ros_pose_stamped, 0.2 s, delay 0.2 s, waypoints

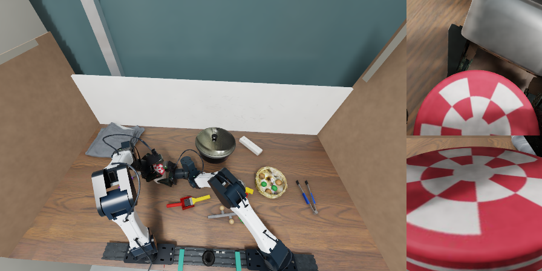R 357 284 42, -3 98 -21, 100 3 -1, 75. L 362 294 98, 32 -52 -79, -87 -50 -3, 91. Camera -84 45 882, 67 1 -74, 5 -100 2
right_pose: {position: {x: 0.3566, y: 0.2835, z: 0.0416}, orientation: {x: -0.544, y: -0.555, z: -0.437, w: 0.453}}
right_gripper: {position: 0.0751}
left_pose: {position: {x: 0.3618, y: 0.2936, z: 0.0985}, orientation: {x: 0.816, y: -0.478, z: 0.287, w: 0.152}}
left_gripper: {position: 0.0909}

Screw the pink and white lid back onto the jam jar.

right_pose: {position: {x: 0.3564, y: 0.2836, z: 0.0416}, orientation: {x: -0.547, y: -0.553, z: -0.439, w: 0.450}}
right_gripper: {position: 0.0545}
left_pose: {position: {x: 0.3583, y: 0.2941, z: 0.1000}, orientation: {x: 0.876, y: -0.357, z: 0.297, w: 0.128}}
left_gripper: {position: 0.0910}
